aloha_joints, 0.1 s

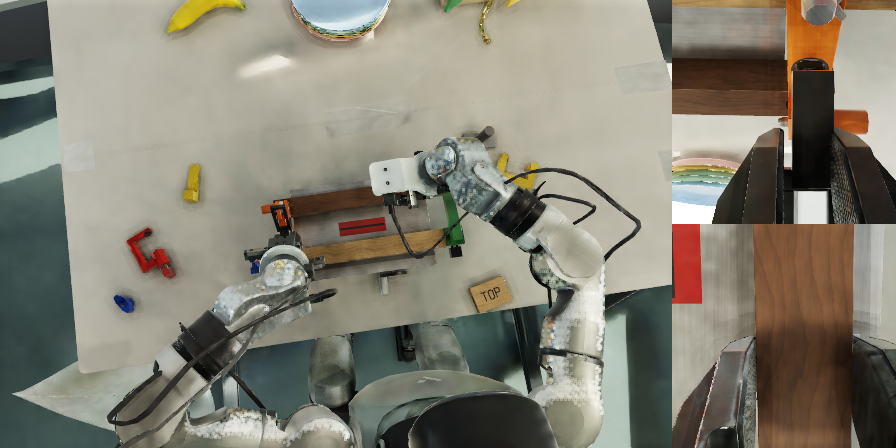R joints -89 -34 74 27 32 35 63, 338 -15 83, -1 42 -91, 100 5 1, 30. L joints -99 92 -92 -35 33 -21 -55, 271 169 138, 54 2 -84, -5 100 -1, 14. Camera 176 101 833, 16 -2 -99, -10 -99 0
[-1.736, 1.613, -1.606, -0.611, 0.575, -0.375, -0.963, 0.17, -1.560, -0.600, 1.292, 0.474, 0.556, 0.617, 1.101, 0.37]

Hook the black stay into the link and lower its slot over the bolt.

[-1.725, 1.603, -1.616, -0.601, 0.585, -0.382, -0.950, 0.00, -1.560, -0.600, 1.292, 0.474, 0.556, 0.617, 1.101, 0.00]
